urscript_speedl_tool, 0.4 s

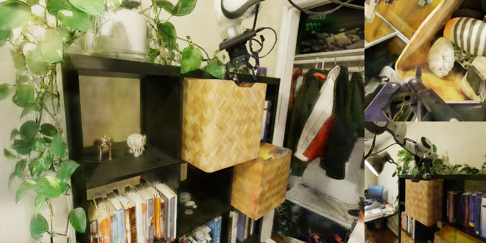R 271 -37 782, 38 92 -3, -88 37 30, 63. Camera 646, 1 18 98, 100 -3 0

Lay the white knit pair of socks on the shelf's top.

speedl(in_tool([-0.003, 0.010, 0.070, 0.04, 0.02, -0.05]), a=5)
rq_move(75)
